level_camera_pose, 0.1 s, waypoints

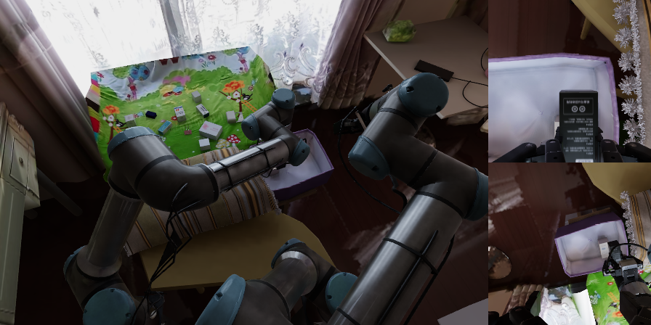R 296 622 527, -2 88 48, -100 1 -6, 88. L 119 961 694, 0 100 0, -94 0 -33, 34. Camera 1179, -1 82 57, 100 1 0
R574655382498588548400501494088 L530740423500600500406500467034

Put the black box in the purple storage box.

L537767421500600500406500466033
